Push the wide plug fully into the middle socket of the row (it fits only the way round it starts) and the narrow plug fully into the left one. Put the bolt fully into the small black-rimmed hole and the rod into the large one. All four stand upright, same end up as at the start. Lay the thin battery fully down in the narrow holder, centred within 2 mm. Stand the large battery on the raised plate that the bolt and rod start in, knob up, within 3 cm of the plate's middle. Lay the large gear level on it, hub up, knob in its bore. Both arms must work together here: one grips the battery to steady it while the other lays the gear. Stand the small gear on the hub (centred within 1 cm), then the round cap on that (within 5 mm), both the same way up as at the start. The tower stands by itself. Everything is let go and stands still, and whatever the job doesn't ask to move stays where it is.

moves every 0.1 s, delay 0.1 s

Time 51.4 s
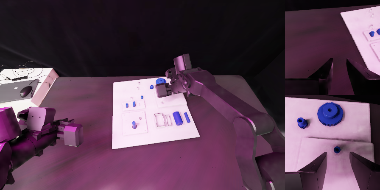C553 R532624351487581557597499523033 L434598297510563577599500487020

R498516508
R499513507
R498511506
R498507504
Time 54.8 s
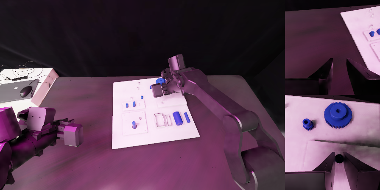C553 R527624351486583554596499527010 L434598297510563577599500487020

R454501464495489498490
R455501462495489498490
R457499460495489498490
R459500458495489498490
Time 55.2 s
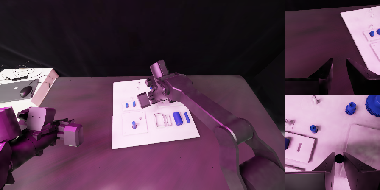C553 R509624337480587546592499540010 L434598297510563577599500487020

R465500460495490498490
R470500463496491498490
R478501471497493498490
R484503478498495498490
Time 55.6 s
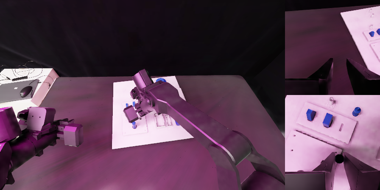C553 R495624321477590538585500552010 L434598297510563577599500487020

R492506488
R497508495
R499506499
R500504500
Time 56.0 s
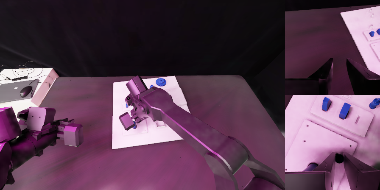C553 R492627316477591536583499556010 L434598297510563577599500487020

hold
hold
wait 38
R500501500
R500505500
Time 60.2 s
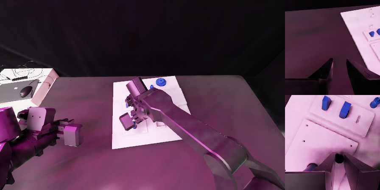C553 R492627316477591536583499556010 L434598297510563577599500487020

R500505500
R500504499
R500502500
R499501502
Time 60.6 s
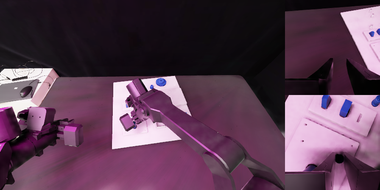C553 R492629316477590536583499555010 L434598297510563577599500487020

R499501502
R499501501
R499500501500500501490
R499501501501500501490
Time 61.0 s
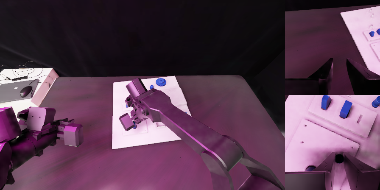C553 R492629317477591536583499555010 L434598297510563577599500487020

R501502500505500504490
R501502498509500506490
R502502497510500506490
R502501497509500505490
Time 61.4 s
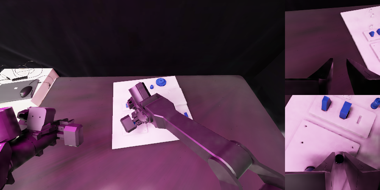C553 R492630317472586543583499555010 L434598297510563577599500487020

R501500498505500503490
hold
hold
hold
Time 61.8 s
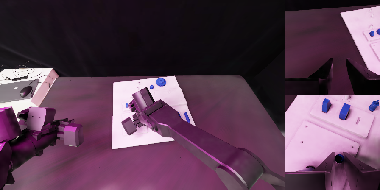C553 R492630316469582548583499555010 L434598297510563577599500487020

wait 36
R500502500
R500503500
R500504501
R500504500
R500504500
hold
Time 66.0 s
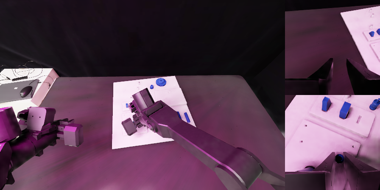C553 R492631316469582548583499555010 L434598297510563577599500487020

R500499501500500500514
R500498500500500500514
R500499501500500500514
hold
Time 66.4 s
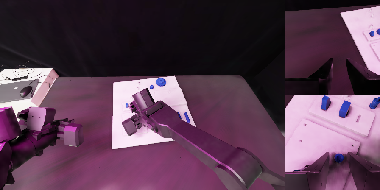C553 R493631316469582548583499555026 L434598297510563577599500487020

R499498501
hold
hold
R499498501
R499498501
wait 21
R501499500
R501496499
R502488497
R503483495
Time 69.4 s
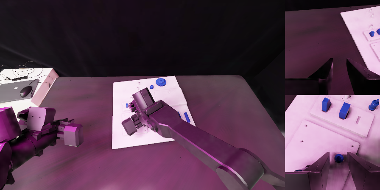C553 R493629316469582548583499555025 L434598297510563577599500487020

R512481497498501499500
R521482499497503498500
R540491505493508496500
R553501509489512494500
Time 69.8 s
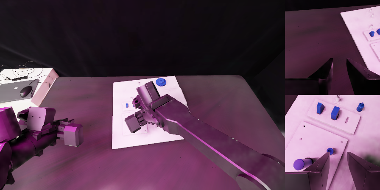C553 R499622315472584546585499552025 L434598297510563577599500487020

R562505508487514494504
R564506504486514494500
R564504500486514495500
R562503496486514496500
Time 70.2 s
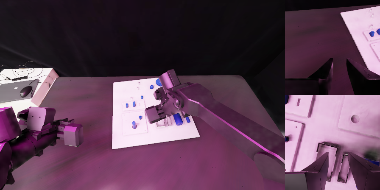C553 R523623318487593535593500536028 L434598297510563577599500487020

R555501493487512497500
R547500492489510497500
R534500492492508498500
R525500493494506499500
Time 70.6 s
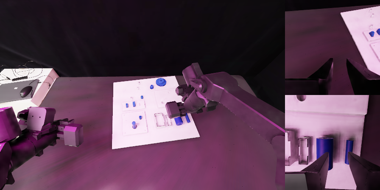C553 R546623315497598519598500518028 L434598297510563577599500487020

R513500496496503500500
R507500498
R503500499
hold
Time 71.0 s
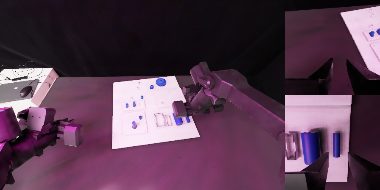C553 R550623314497599516599500515028 L434598297510563577599500487020

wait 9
R499502500
R499504501
R500511502
R499516503500501500500
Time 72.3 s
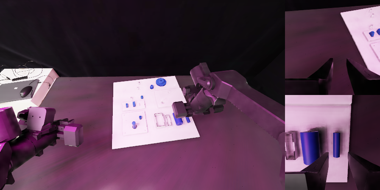C553 R550624314497599516599500516028 L434598297510563577599500487020

R499518502
R500517502
R500515502
R500514502
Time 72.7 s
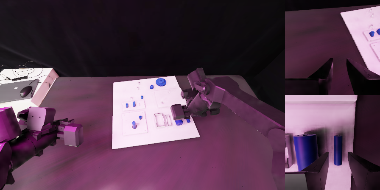C553 R549631315497599516599500515028 L434598297510563577599500487020

R500509502
R500506501
R501502500
hold
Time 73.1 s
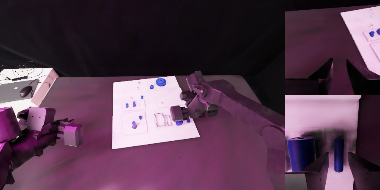C553 R549634315497599516599500515028 L434598297510563577599500487020

R501501500499500499478
R500501501500500499478
R500500501500500500490
hold
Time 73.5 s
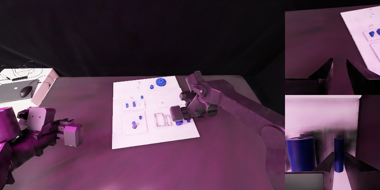C553 R549634315498599516599500515011 L434598297510563577599500487020

R500500500500500500495
R500501500500500500495
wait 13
R500498499
R500495500
R498488499
R497479500
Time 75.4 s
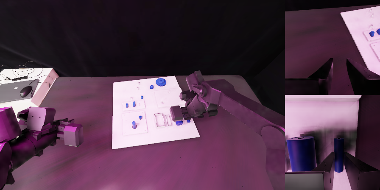C553 R549633315498599515599500515011 L434598297510563577599500487020

R485472499
R474470498
R460481495
R454493493499501500490
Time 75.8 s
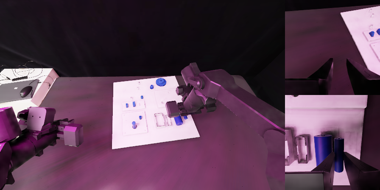C553 R541623315497599516599500516011 L434598297510563577599500487020

R461507493
R471514494
R486517497
R494515499
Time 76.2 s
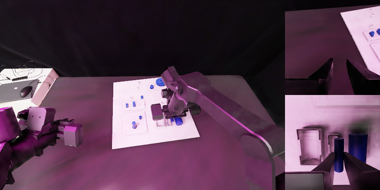C553 R527627312498599515599500515011 L434598297510563577599500487020

R499510500
R500506500
R500502500
hold
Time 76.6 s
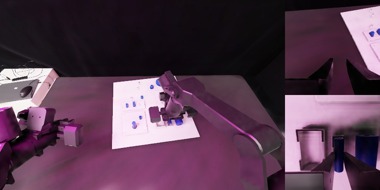C553 R526630312498599515599500515011 L434598297510563577599500487020

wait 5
R501502500
R500504499
R500504499
R500504499
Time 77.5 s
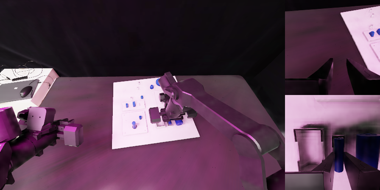C553 R527631312498599515599500515011 L434598297510563577599500487020

R499503500
R500504500
R500502500
R500503500
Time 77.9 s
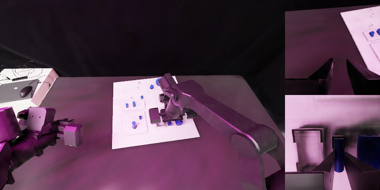C553 R527632312498599515599500515011 L434598297510563577599500487020

hold
hold
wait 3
R500499500500500501514
R500499499500500500508
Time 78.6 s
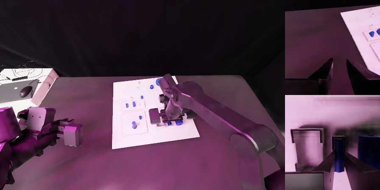C553 R527633312498599515599500515011 L434598297510563577599500487020

R500500500500500500507
R500500501500500500494
hold
hold
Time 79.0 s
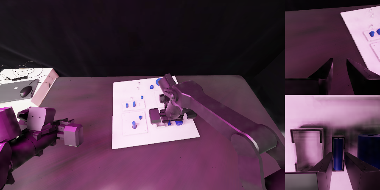C553 R527633312498599515599500515017 L434598297510563577599500487020

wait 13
R500498499
R500496499
R500490499
R500483499
R501478498501496500500
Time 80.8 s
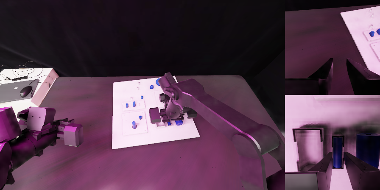C553 R527630312498599514599500515017 L434598297510563577599500487020

R501476498501492499500
R503482499503477497500
R504489500505464495500
R506496501507455492527
